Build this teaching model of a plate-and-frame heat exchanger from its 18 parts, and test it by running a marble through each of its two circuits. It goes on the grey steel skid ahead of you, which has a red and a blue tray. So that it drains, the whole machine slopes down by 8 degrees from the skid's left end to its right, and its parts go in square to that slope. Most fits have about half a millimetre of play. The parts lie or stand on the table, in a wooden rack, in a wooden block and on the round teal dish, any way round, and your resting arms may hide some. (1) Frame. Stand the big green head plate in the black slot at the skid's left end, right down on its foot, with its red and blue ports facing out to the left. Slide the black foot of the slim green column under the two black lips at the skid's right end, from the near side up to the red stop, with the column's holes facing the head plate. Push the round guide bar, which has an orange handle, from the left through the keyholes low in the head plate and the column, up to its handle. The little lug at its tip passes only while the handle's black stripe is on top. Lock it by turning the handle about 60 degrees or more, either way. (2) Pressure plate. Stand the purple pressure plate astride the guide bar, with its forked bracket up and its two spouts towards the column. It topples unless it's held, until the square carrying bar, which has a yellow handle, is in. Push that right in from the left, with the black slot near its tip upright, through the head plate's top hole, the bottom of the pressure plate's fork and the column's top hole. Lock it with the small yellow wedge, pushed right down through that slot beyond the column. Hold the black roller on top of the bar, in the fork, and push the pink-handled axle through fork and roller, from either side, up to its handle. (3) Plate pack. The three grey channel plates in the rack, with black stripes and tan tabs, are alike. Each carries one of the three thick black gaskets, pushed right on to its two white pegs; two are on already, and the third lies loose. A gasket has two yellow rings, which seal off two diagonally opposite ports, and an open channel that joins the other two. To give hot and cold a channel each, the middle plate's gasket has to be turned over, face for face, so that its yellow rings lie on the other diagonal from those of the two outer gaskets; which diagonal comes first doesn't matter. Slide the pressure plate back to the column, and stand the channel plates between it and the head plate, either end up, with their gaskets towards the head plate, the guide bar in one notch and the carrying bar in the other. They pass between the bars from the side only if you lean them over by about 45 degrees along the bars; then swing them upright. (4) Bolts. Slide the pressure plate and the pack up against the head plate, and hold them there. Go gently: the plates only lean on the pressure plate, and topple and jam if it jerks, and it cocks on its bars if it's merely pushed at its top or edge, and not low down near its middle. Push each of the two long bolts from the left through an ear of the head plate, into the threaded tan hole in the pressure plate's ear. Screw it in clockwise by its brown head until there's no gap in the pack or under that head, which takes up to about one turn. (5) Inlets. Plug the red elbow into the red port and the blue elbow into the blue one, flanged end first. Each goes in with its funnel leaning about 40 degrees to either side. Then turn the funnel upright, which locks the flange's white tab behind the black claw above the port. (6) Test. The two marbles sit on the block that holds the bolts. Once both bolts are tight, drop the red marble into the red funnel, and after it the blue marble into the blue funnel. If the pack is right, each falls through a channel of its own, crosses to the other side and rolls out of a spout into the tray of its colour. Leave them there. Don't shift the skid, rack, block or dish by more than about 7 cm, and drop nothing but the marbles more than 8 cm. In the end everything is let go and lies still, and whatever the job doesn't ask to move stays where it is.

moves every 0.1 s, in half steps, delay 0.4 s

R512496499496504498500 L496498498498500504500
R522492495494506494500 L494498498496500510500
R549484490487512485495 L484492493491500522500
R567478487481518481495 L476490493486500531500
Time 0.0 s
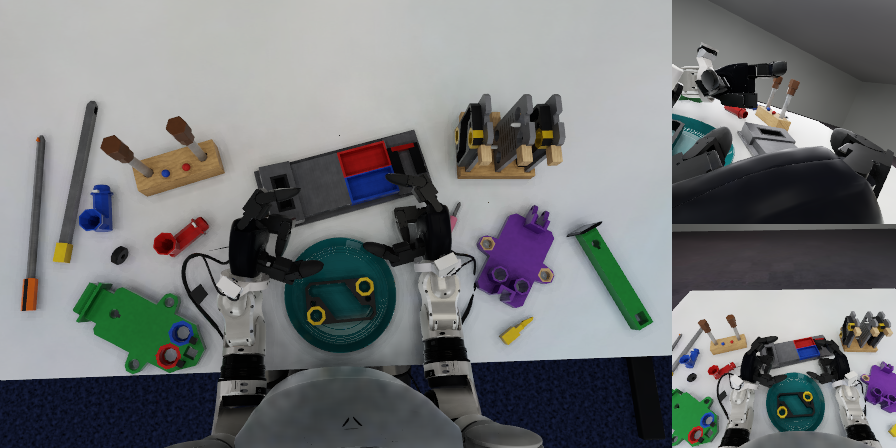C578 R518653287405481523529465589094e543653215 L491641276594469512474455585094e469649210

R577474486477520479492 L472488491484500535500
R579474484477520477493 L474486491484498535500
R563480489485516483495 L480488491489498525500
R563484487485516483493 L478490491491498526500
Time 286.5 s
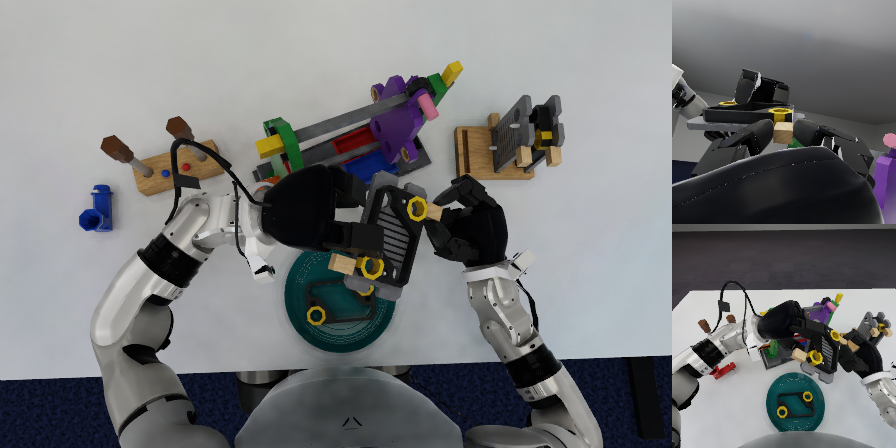C578 R532626280418444510521487597017e573639214 L510618268576561478559421483022e444620247

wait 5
L500500500500500502529
L502500502500498502529
L500500502500498500521
L500504502500498502514
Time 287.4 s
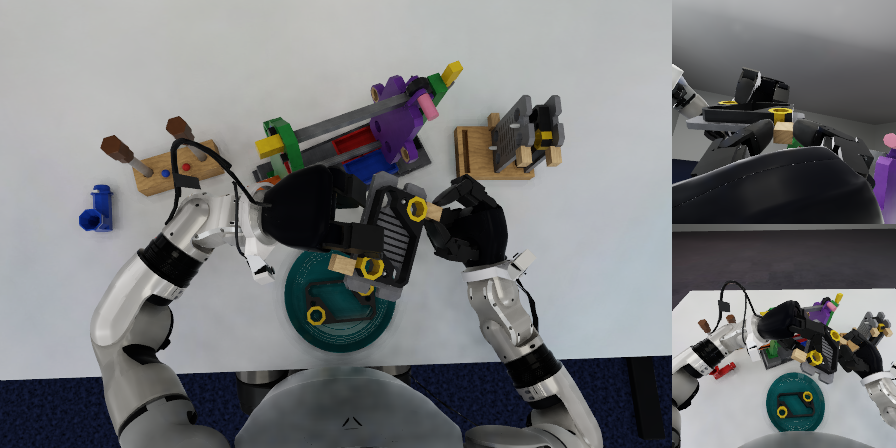C578 R532626280417444510521486597017e573639214 L510618268576561478559421483022e444620247

L500504502500500502510
L500504502500498502508
L500504502500498502507
L500502502500500502506
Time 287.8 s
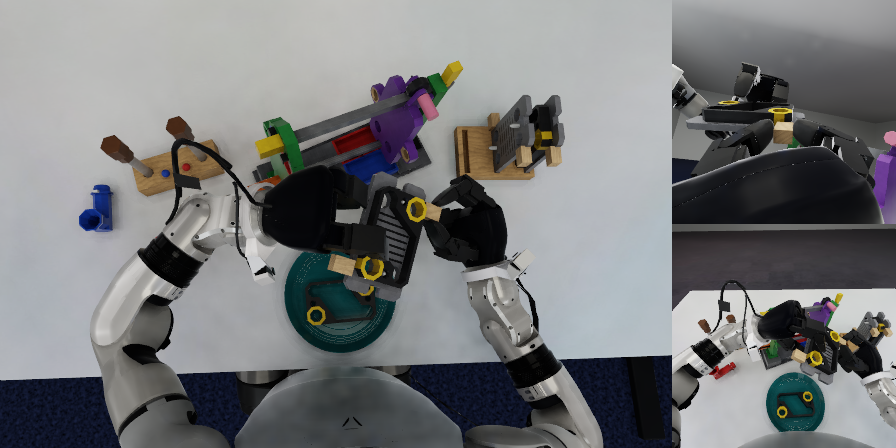C578 R532627280417445510520487597017e573639214 L511618268576561478558420483037e444620247

L498502500500500500506
L498502500500500500505
L500500500500500500505
L500498500500500500505
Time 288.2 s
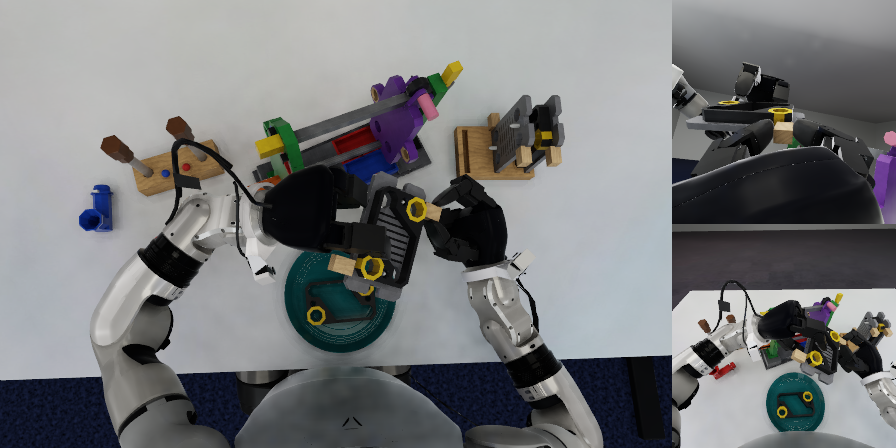C578 R532627280417445510521487597017e573639214 L511618268576561478559421483039e444620247

L500498500500500500505
L494494502500500498505
L490488504500500498505
L477474511502502494505
L469464517506500492505
L463462522509496488505
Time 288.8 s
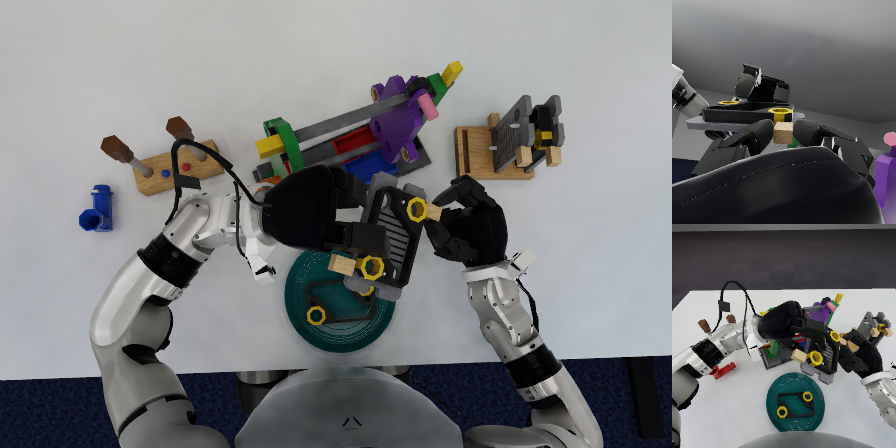C578 R532627280417445510521487597017e573639214 L510619268576562478559421483040e444620247

L463462524511494487505
R500500498 L467472524513484487505
L469482525515474489505
R504504492504508494490 L471494523515464489506
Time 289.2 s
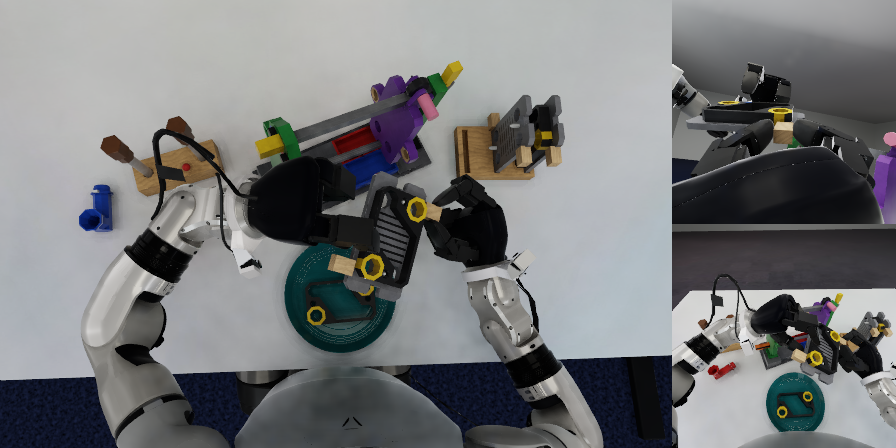C578 R532627280417445510521487597017e573639214 L506615270577561480558420481040e443618247

R509506486510514490490 L475496523513460487506
R515510479517522483490 L473496521507462482506
R519510475521528479490 L471496521503462478506
R521512471521532477490 L469498521497466476506
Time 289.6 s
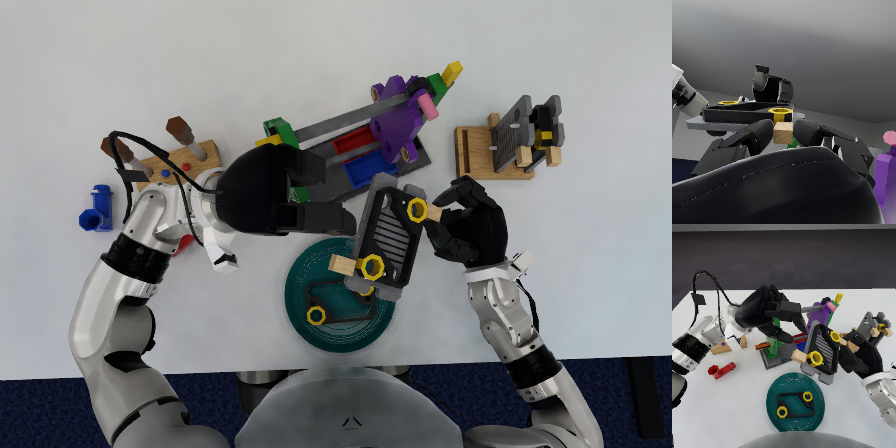C578 R532627280417445511521487597017e573639214 L500612274583556492554418482040e440618244

R519512471523532477490 L469498519493468474506
R520512469523530477490 L469498517487472471506
R519516471523532475490 L467500514483474471506
R521518471521532475490 L467500514479478469506
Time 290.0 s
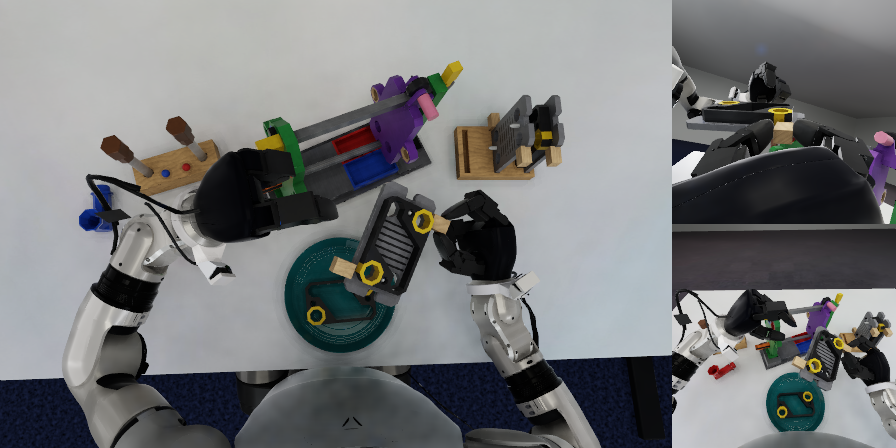C578 R535630276414453519533477592017e572639209 L495613277588546512547412493041e436623236

R521518471521532475490 L467500512477480469505e506528468
R513518483517532475490 L467502510475480469505e508528468
R502520494513534475490 L465504510473482471505
R485520519505536474490 L465504510471482473506
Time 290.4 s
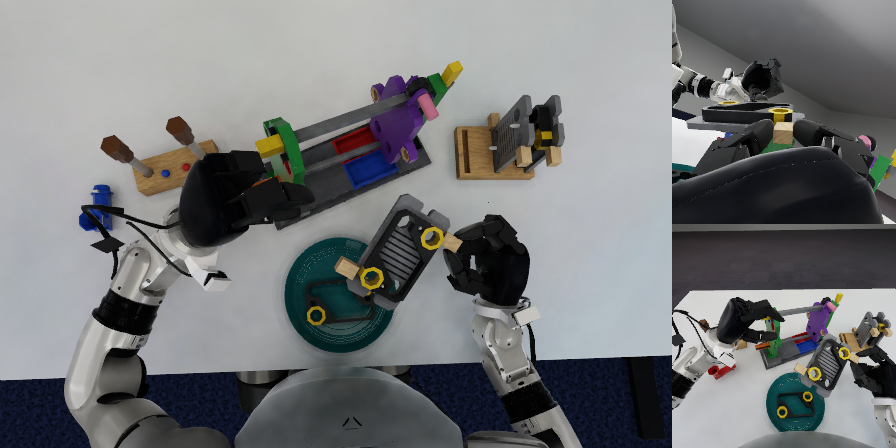C578 R540632270413462532546458578017e569641201 L488614280591532526530405512042e435628229

R472522539499536474490 L466506508469484474506
R459522556495536474490 L464510506467484476506
R455522560493538476490 L464512506465486478506
R455516554489538477490 L462514506465486480506
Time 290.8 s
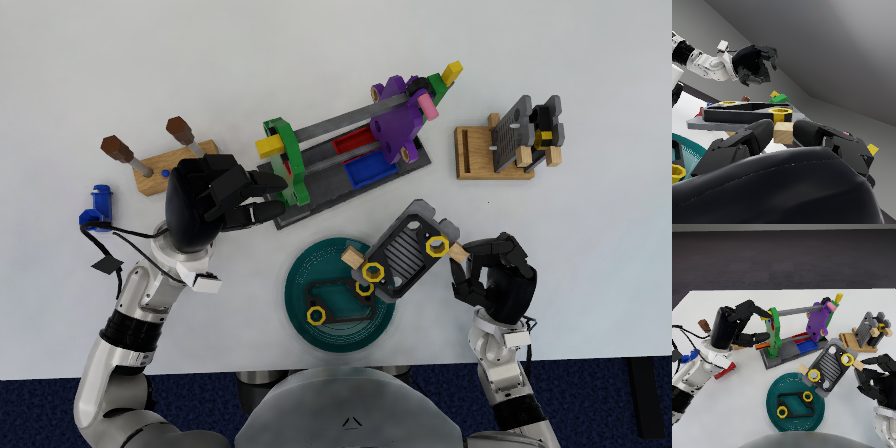C578 R541635268416470545554446565017e565643198 L483616282592521532513405528042e435631224

R460510548487538479490 L460516506465486484505
R468496536489536481490 L456520504462484490505
R475488525489532485490 L458520502464484494505
R481488513492522492490 L472514501476488497505
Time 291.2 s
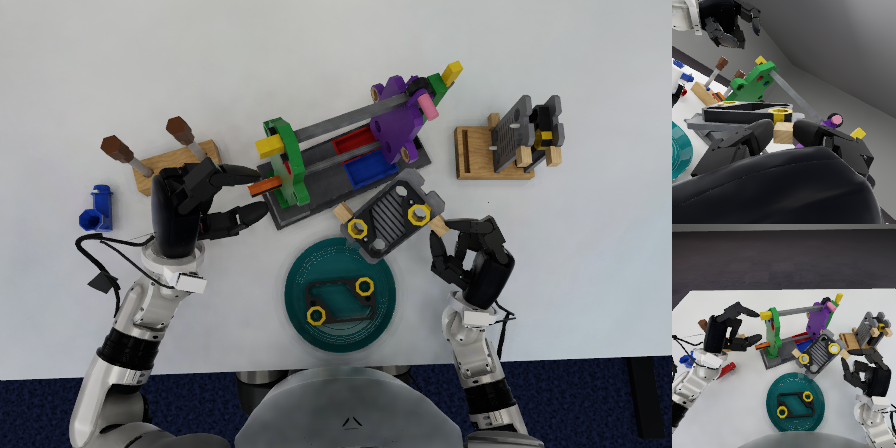C578 R535638279427483567561438550017e556649203 L475618284591515538493413549044e434631218

R484490507496512496490 L478512501482490499505
R484494503498506496490 L478514501486492503505
R484492501498504498490 L478514499486492505505
R486492499498504500490 L482512499488494505505
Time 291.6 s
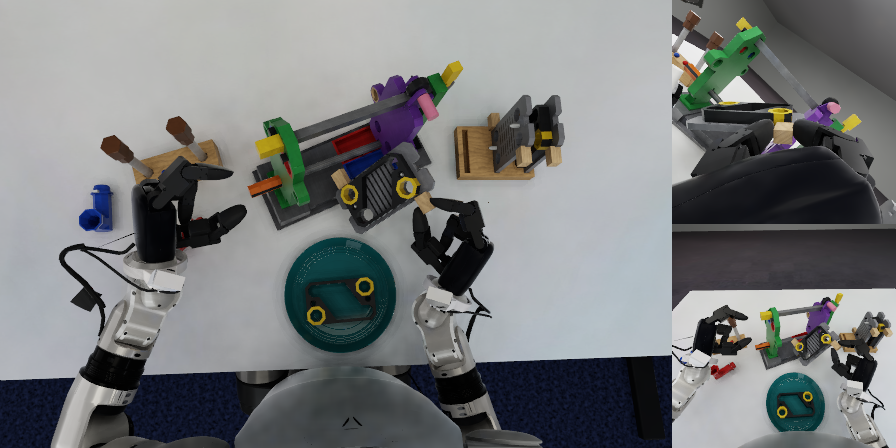C578 R532637285440493580564436542017e549652206 L469622284588518543484425564044e432629213

R486492499 L486510497490494504505
R486494499 L490506498494496504505
R486496499 L490508498494496504505
R486496497 L488508497494496506505
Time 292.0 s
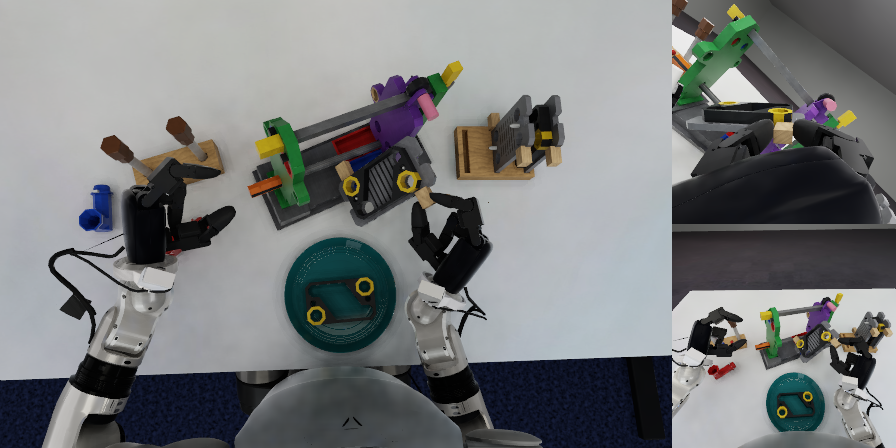C578 R532636286446496584565435539017e547652207 L464624285586524546481431570044e430627211

R486496497 L488510497492496506505
R490496498 L492506498494498506505
R494498500 L496504498498498504505
R496498500 L498502498500500502505
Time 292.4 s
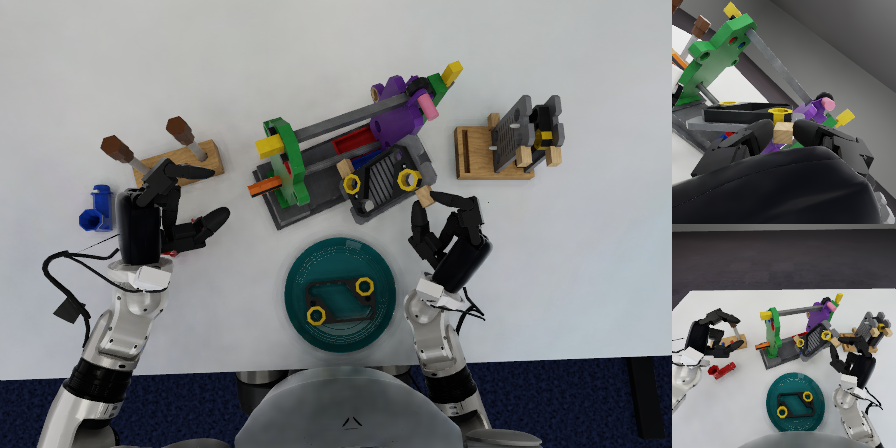C578 R531635286446496584566435539017e546652208 L463625285584526547480434572044e429626211

L498502498500500502505
L498502498500500502505
L498502498500500502505
L500502498500500502505
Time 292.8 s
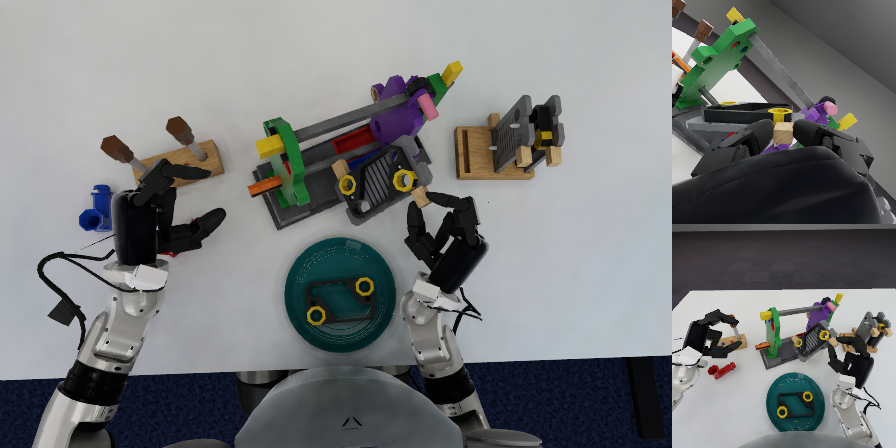C578 R530635286446496584565435539017e546652208 L462626285583529547480435574044e429625210

L500502498500500500505
L500500498500500500505
L500500498500500500505
L502500500500500500505
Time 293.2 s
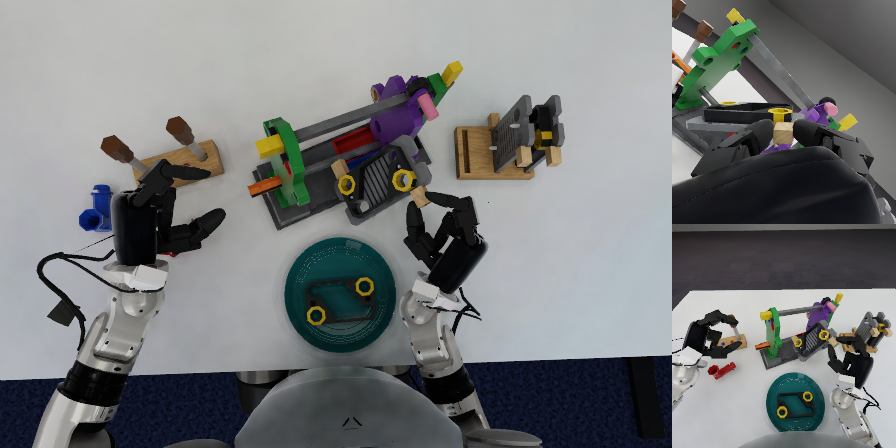C578 R530635286446496584565435539017e546652208 L461626285583529548480435574044e429625210

L502500500500500500505
L502500500500500500505
R498500502 L500500500500500500505
R496500506 L500500500500500500505
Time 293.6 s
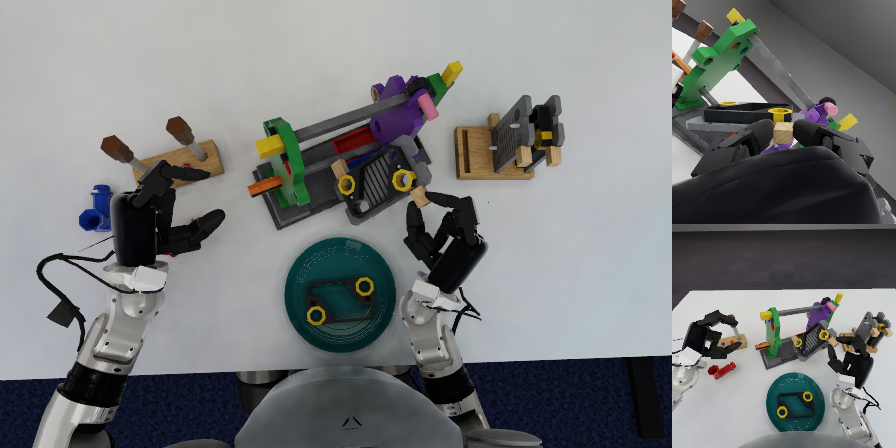C578 R530635286446496584565435539017e546652208 L461626284583529548480435574044e429625210

R494500510502500498490 L500500500500500500505
R493502512 L500500500500500500505
R493504514 L500500500500500500505
R493502512 L500500500500500500505
R493502514 L500500500500500500505
R493502514 L500500500500500500505
R495504514 L500500500500500500505
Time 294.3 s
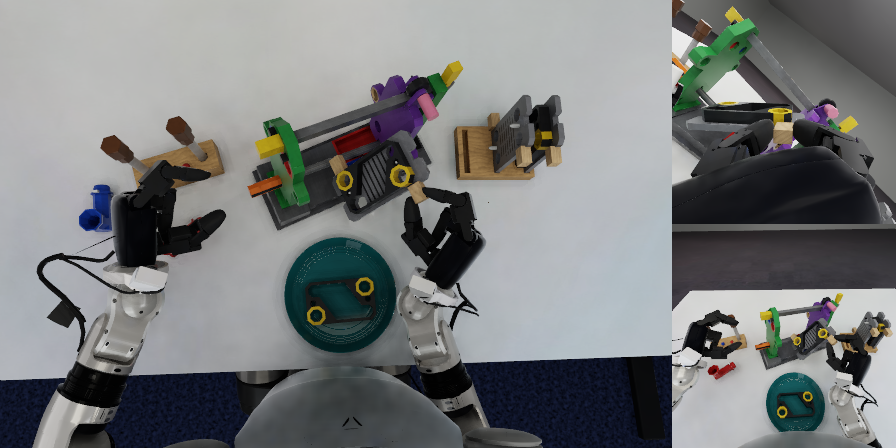C578 R529635288446495584565435539017e545653210 L462626284583529547481435574044e429625210

R495504514 L500500500500500500505
R493504514 L500500500500500500505
R495504514 L500500500500500500505
R495504514 L500500500500500500505
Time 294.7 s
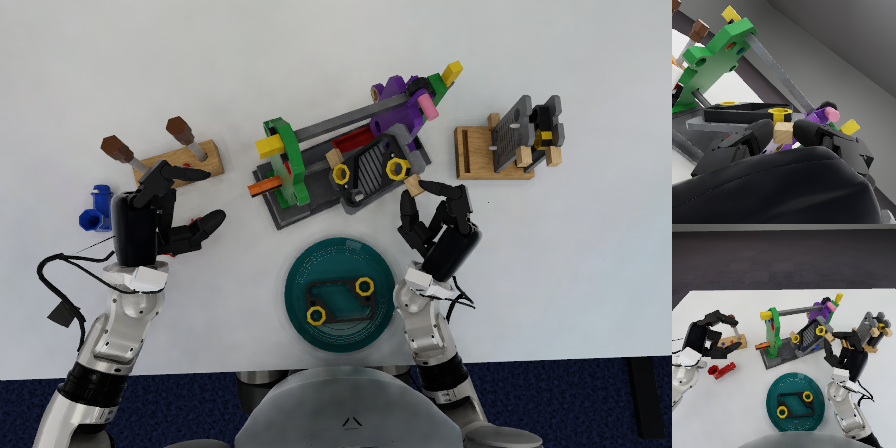C578 R528634290446495584565435538017e544653212 L462626284583529547480435574044e429625210

R493502516 L500500500500500500505
R493502514 L500500500500500500505
R495504514 L500500500500500500505
R495504516 L500500500500500500505
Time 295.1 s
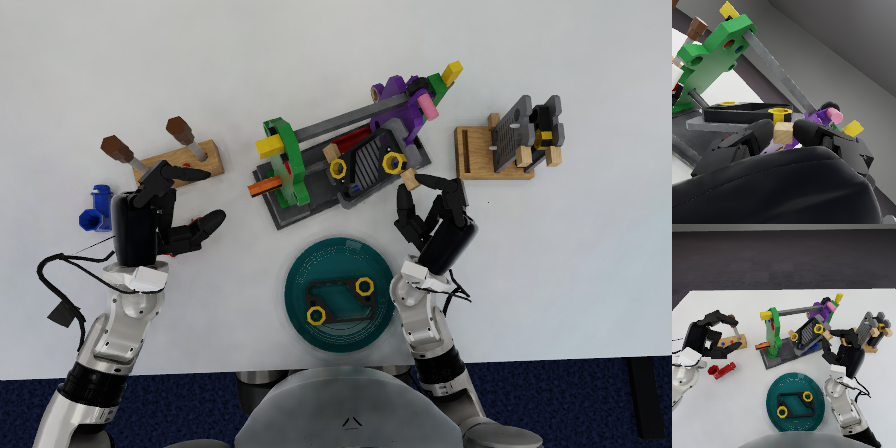C578 R527634292445495584565434539017e544653214 L462626284583529547480435574044e429625210

R495502514 L500500500500500500505
R495502514 L500500500500500500505
R495502516 L500500500500500500505
R495502516500500502490 L500500500500500500505
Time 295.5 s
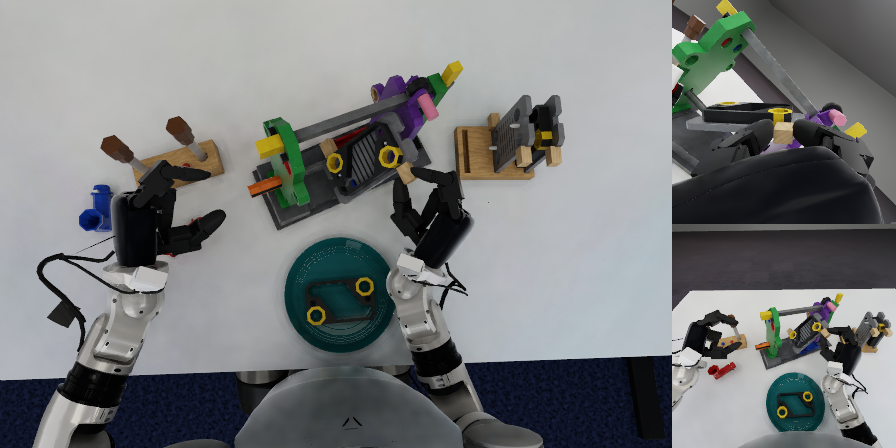C578 R525635294445495584565434539017e543653217 L462626284583529547480435574044e429625210

R495502516 L500500500500500500505
R495502516 L500500500500500500505
R495500514 L500500500500500500505
R497500514 L500500500500500500505
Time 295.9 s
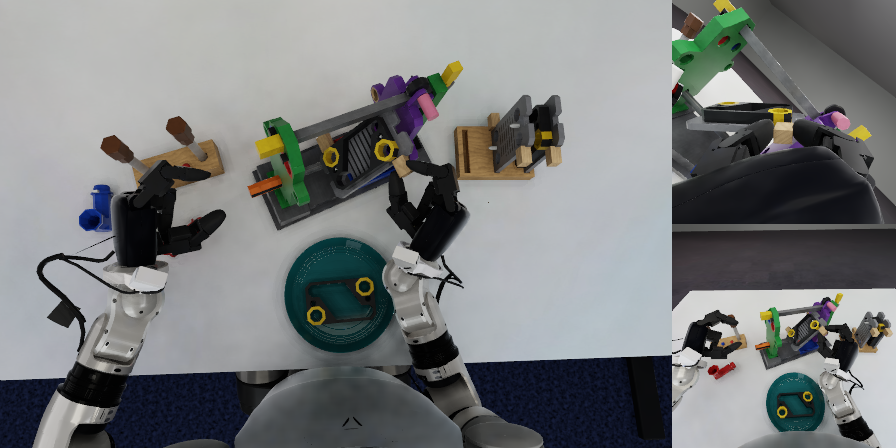C578 R524635297445496584564434539017e542652220 L462626284583529547480435574044e429625210

R495500516 L500500500500500500505
R495500514 L500500500500500500505
R495500514 L500500500500500500505
R495500516 L500500500500500500505
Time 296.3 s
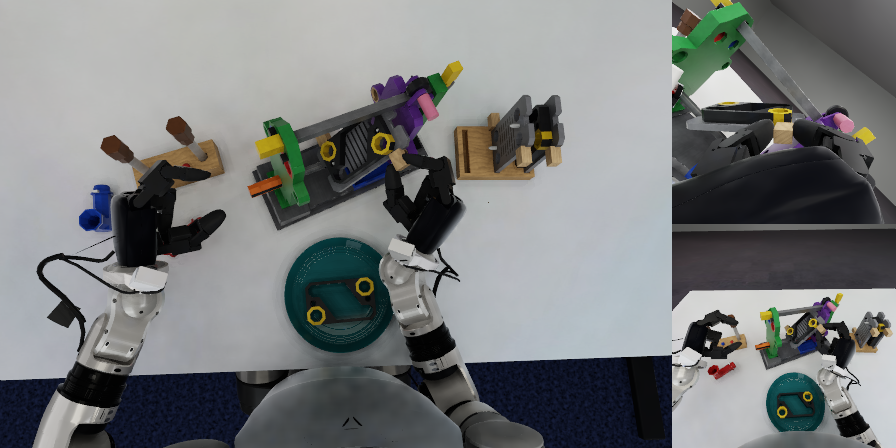C578 R523635299445496584564434539017e541652222 L462626284583529547480435574044e429625210

R495500514 L500500500500500500505
R498500510 L500500500500500500505
R500500510 L500500500500500500505
R500498508 L500500500500500500505
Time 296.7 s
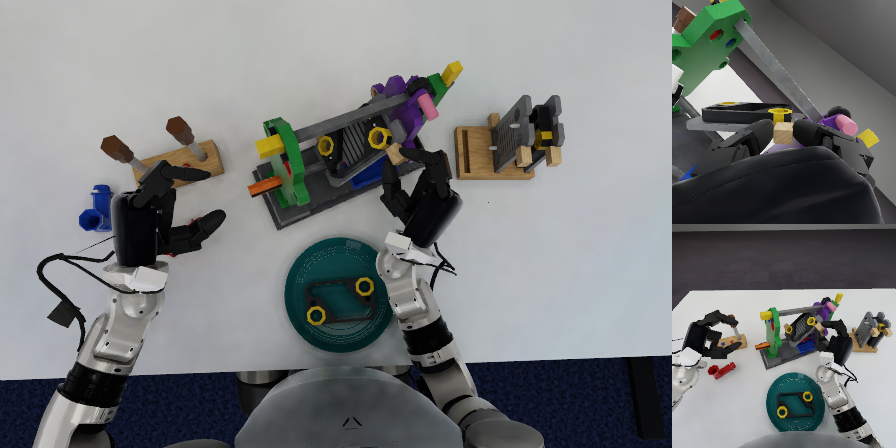C578 R522635302445496584564434539017e540652224 L462626284583529547480435574044e429625210

R500498504 L500500500500500500505
L500500500500500500505
L500500500500500500505
L500500500500500500505
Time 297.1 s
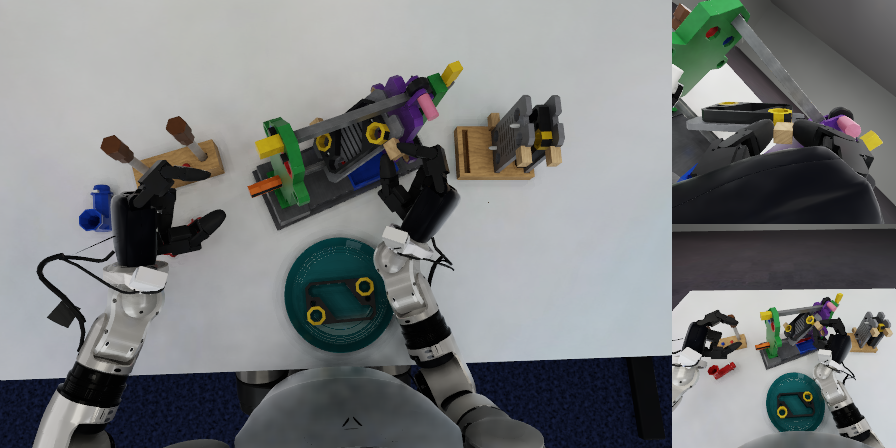C578 R521635303445496584564434539017e540651225 L462626284583529548480435574044e429625210

hold
hold
hold
hold
hold
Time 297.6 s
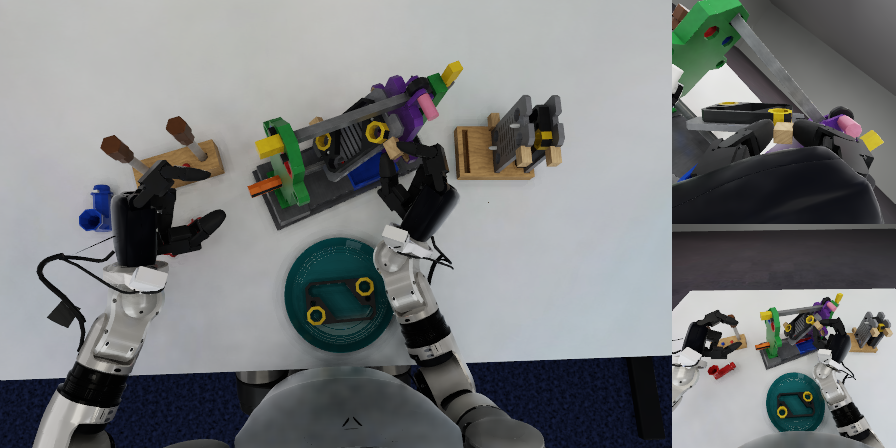C578 R521635303445496584565434539017e540651226 L462626284583529548480435574044e429625210

hold
R502500500
R502500502
R504500502502500494490
R506500502507500488490
R506498502509500480490
R504496502511500475490
R504494500513500471490
R506496500514500469490
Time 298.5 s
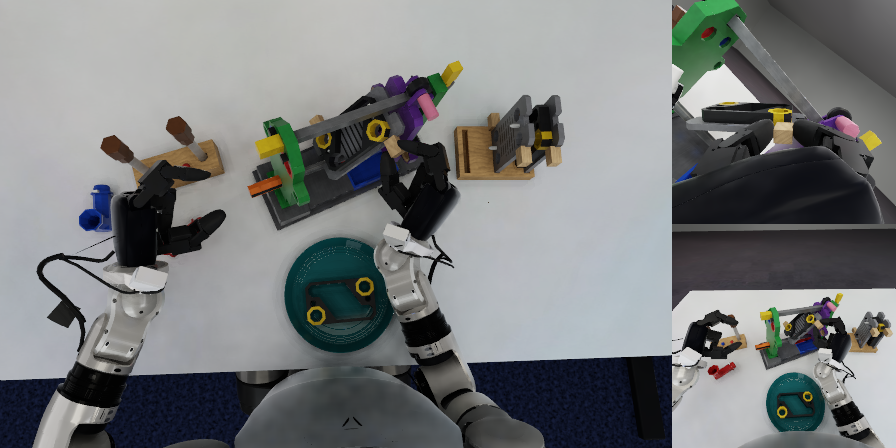C578 R522635303445495584565434538017e540651226 L462626284583529548480435574044e429625210

R506496500514500469490
R504496502514500469490
R504496502514502469490
R504498502516502469490
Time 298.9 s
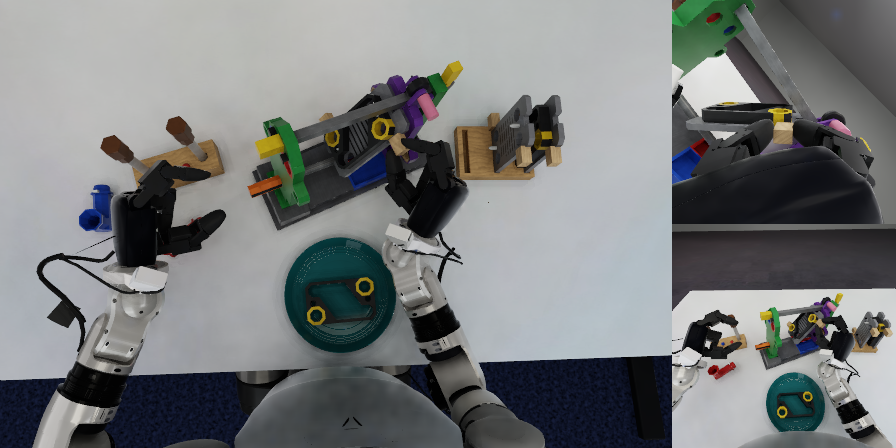C578 R523634304445497583555423533017e544650228 L462626284583529548480435574044e429625210

R504498502516500469490
R506498502514500469490
R508500502514502469490
R508500502514502469490
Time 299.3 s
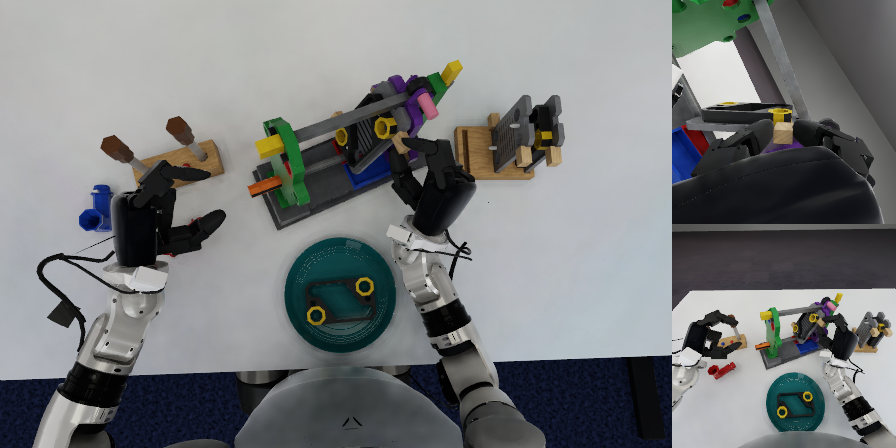C578 R524633304445500583540412527017e548649229 L462626284583529548480435574044e429625210

R508502502513502471490
R510502502511502471490
R508502502509502478490
R508500504507502484490
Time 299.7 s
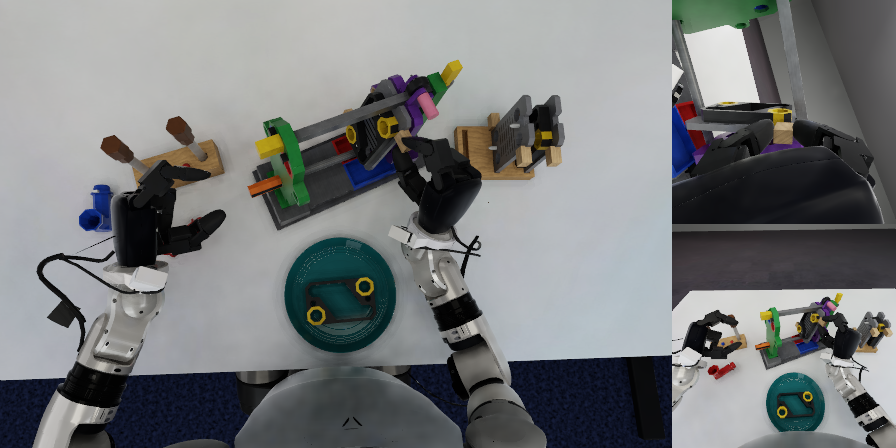C578 R524633305445503583524405519017e551648231 L462626284583529548480435574044e429625210

R508500502504502490490
R508500502502502494490
R508500502
R508500502
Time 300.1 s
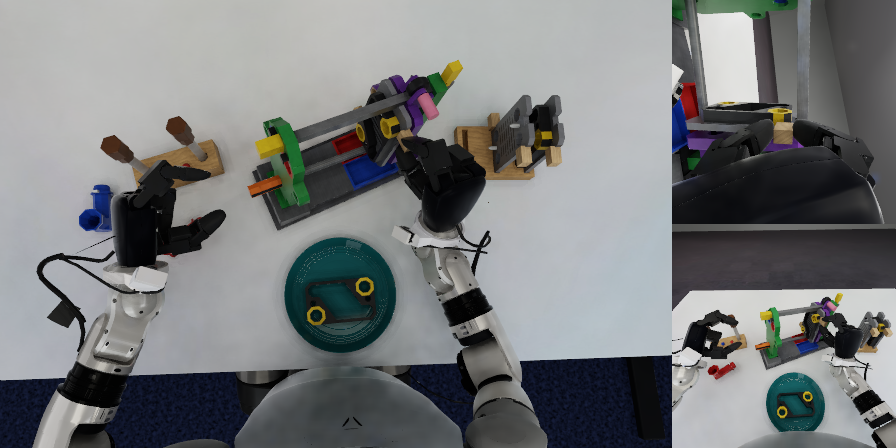C578 R525633305445505583510401513017e554646232 L462626284583529548480435574044e429625210

R508500502
R506500502
R506500502
R506500502
hold
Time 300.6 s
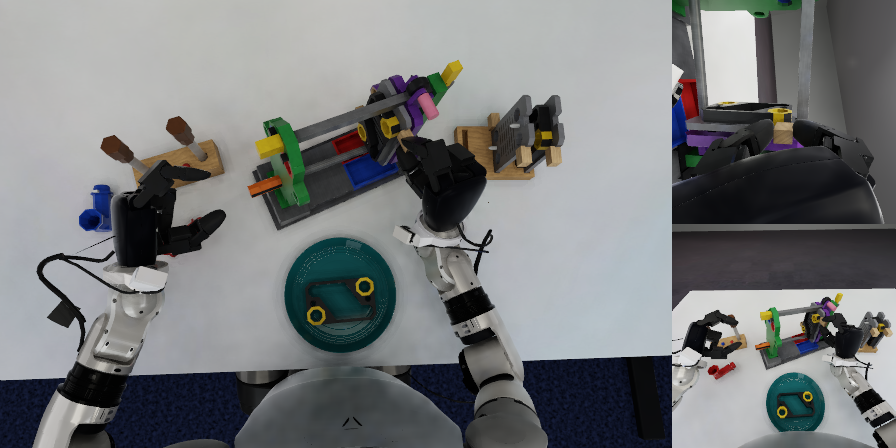C578 R525633305445506583507401512017e554646233 L462626284583529548480435574044e429625210

hold
hold
hold
R500500500500500500521
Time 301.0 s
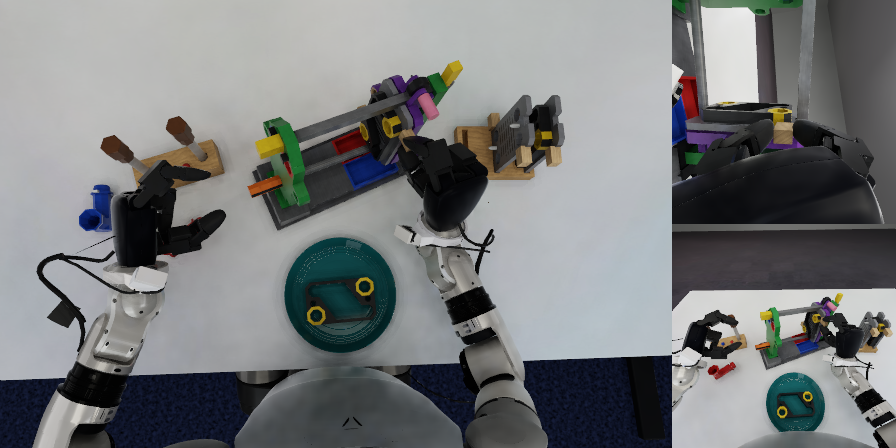C578 R525633305445506584507401512017e555646233 L462626284583529548480435574044e429625210

R500500500500500500521
R500500500500500500515
R498500500500500500511
R498500500500500500508
R498500500500500500507
R498500500500500500506
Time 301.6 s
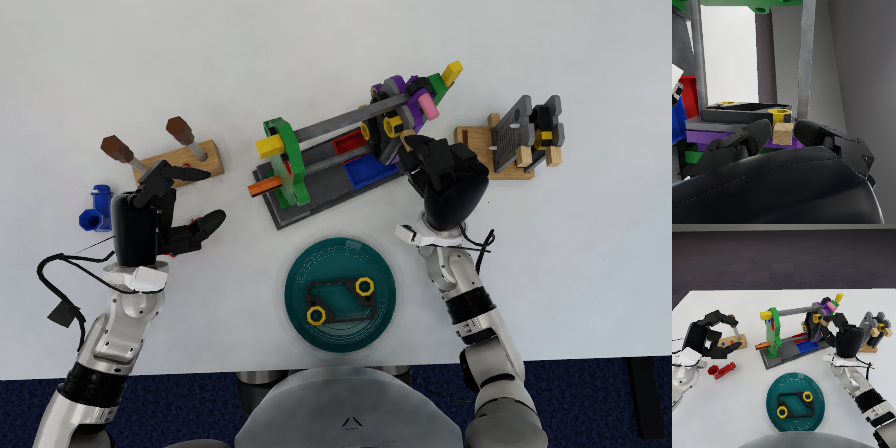C578 R526633305446506584507401512022e555646233 L462626284583529548480435574044e429625210

R498500500500500500505
R498500500500500500505
R498500500500500500505
R498500500500500500505
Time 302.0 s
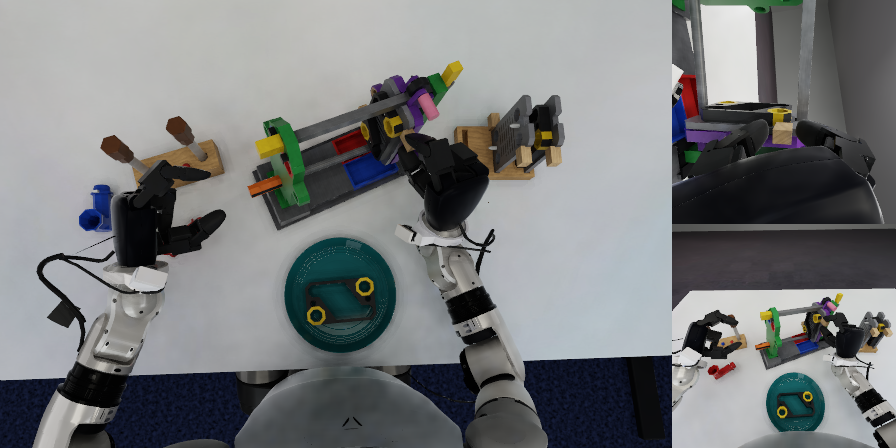C578 R526633305446506584506401511027e555646233 L462626284583529548480435574044e429625210

R498500500500500500505
R500500500500500500505
R504500492500500500505 L504502494498504500500
R509500484500500500505 L509502488496510498500
R520498469500500500505 L519506471490522496500
R530498459500502500505 L526506459486530493500
R552496458500508502505 L536506452484536493500
R566494461500514504505 L541504448486538495500
R553494475500512504505 L532502462490528496500
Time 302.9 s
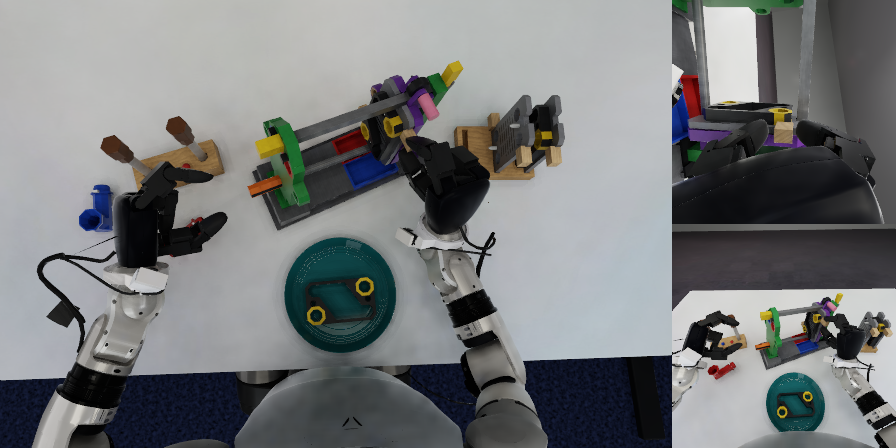C578 R527634303446507584506401512027e556647230 L463627282586530542484437576044e429624209

R559494483500514500506 L532506464492524500500
R571498487500516498506 L536508464490524504500
R581500486500518496505 L540510460490526508500
R583500488502516492505 L544512460489526511500
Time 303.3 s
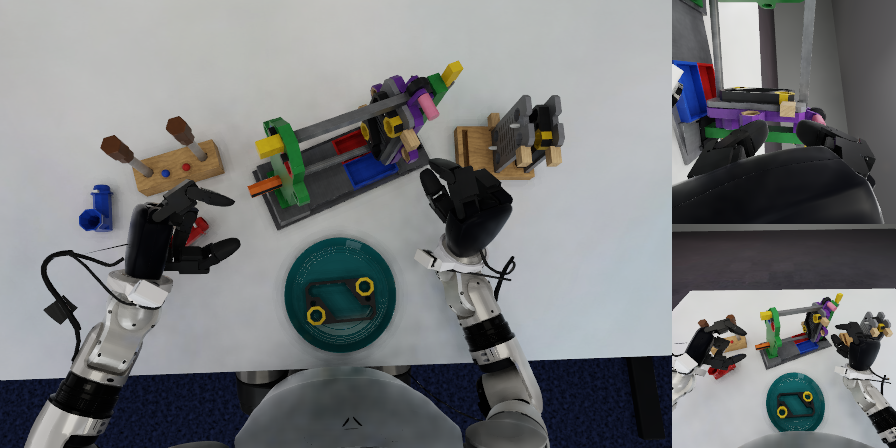C578 R534634296450507586506401512027e561647223 L468627275592531524498443582044e428622207

R586504492503516488505 L546516462489524515500
R586508494503516488505 L546518464489522517500
R586520502502518492506 L548522466489522521500
R586528506502518494506 L550526468489520525500
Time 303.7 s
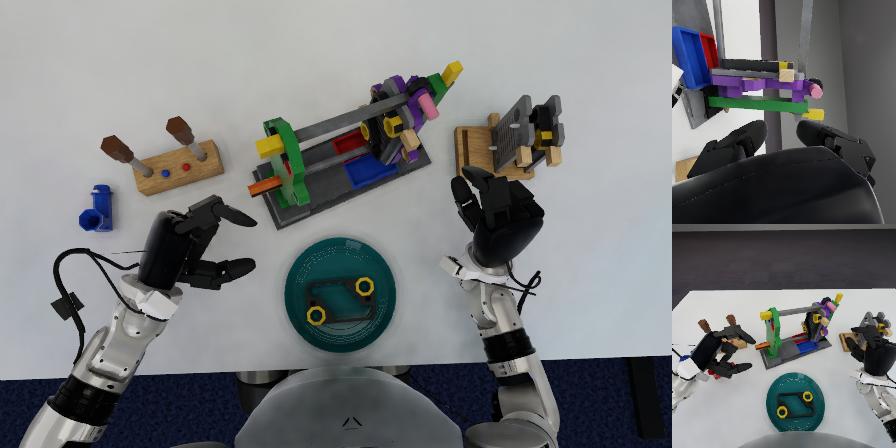C578 R547634294459509591503401511028e566645218 L475628269593535507514447584044e427620207

R574528508500516496505 L541524474489516523500
R560526507498514498505 L543532474487516527500
R550526508500512500505 L549540476484518533500
R536518504500508502505 L555550481482520537500
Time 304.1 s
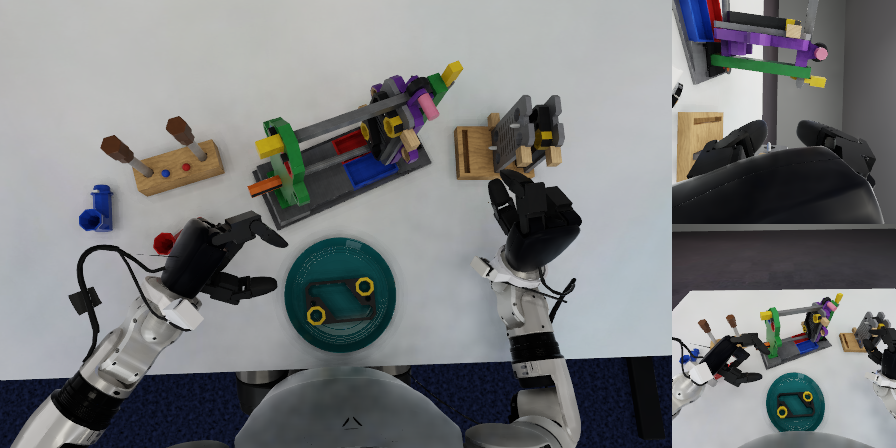C578 R559636294466509594498400509029e569642218 L483630264589545494529453583044e426618209

R520512499498504502505 L553560483480518539500
R508506496498502502505 L549570488478518539500
R508504496498502500505 L546576494478520539500
R508504496498502500505e490510494 L540584502478520539500
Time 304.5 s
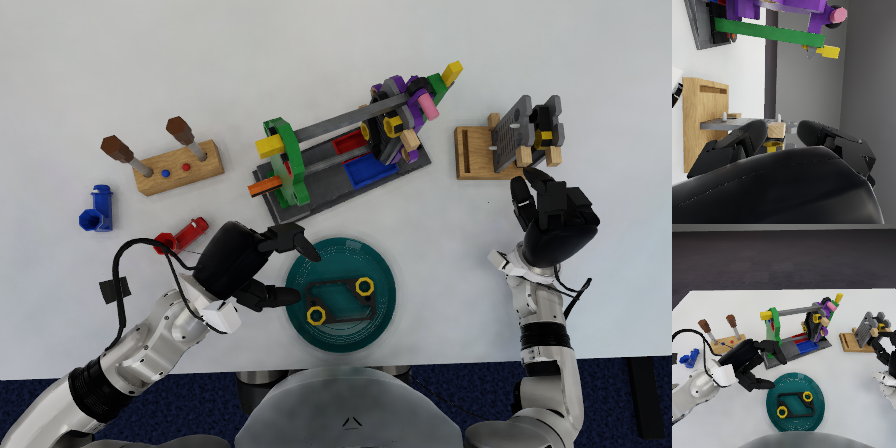C578 R567640296473509596497400508029e570641222 L492633261579559482546463581044e427619217

R508504496498502500505e488510493 L532584508478518537500
R510500498500504498505 L518568505483514527500
R508500498500502498505 L512556507487512521500
R502502498498500500505 L512546507489512515500
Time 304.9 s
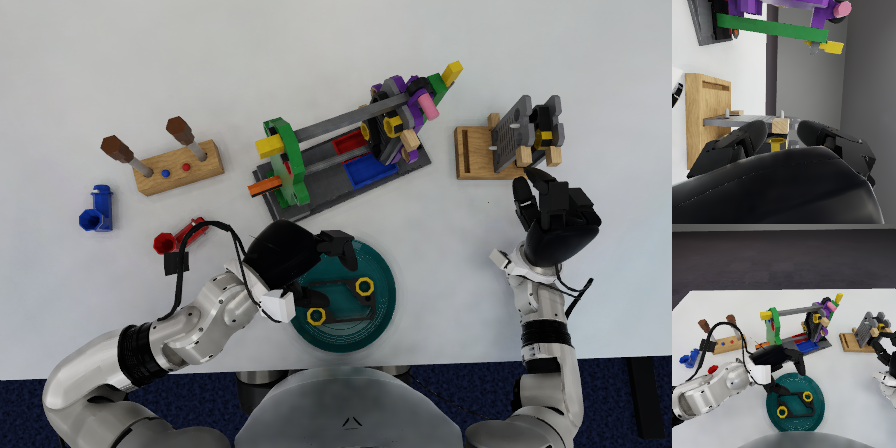C578 R568641296473509596498400509029e570641222 L503644260559572464564484575044e434624231

R500500500500500500505 L516540507491512512500
R500500500500500500505 L512534507492510510500
R498498500500500500505 L510528504494508510500
L506520504496506508500
